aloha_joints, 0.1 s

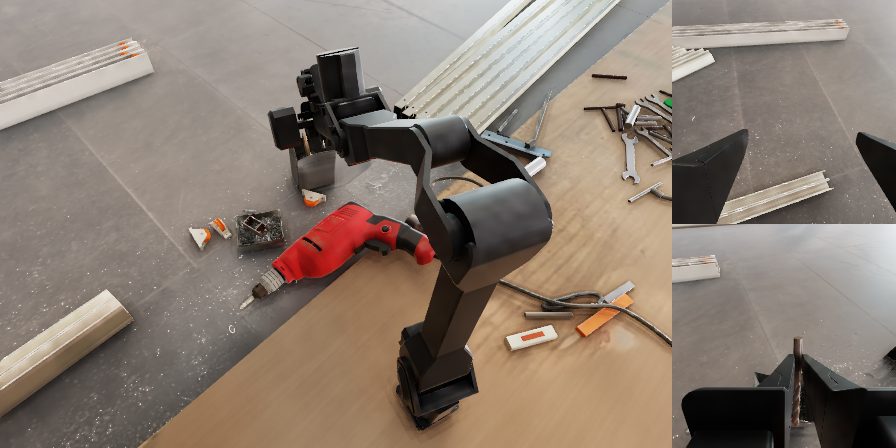R joints -8 93 54 10 -1 0, 468 -291 163, 86 -11 -49, -12 -99 0, 5. L joints 0 70 74 -44 1 0, 356 230 295, 77 -1 -64, 0 -100 1, 86. Camera -81 -45 651, 53 -27 -81, -46 -89 0
[0.008, 1.225, 1.290, -0.760, 0.019, -0.003, 1.00, -0.132, 1.631, 0.944, 0.170, -0.010, -0.008, 0.05]

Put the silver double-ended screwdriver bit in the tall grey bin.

[0.008, 1.225, 1.290, -0.760, 0.019, -0.003, 1.00, -0.134, 1.682, 0.896, 0.349, -0.015, -0.010, 0.00]
